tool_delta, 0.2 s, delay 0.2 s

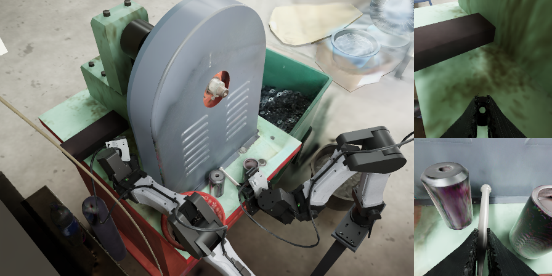R 108 950 571, -63 37 68, 73 -1 68, 12. L -281 935 677, -22 50 84, 96 -2 27, 11. Camera 1006, 0 78 63, 100 0 0

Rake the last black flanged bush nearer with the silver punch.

R538507471500494500488 L491478467504500498489
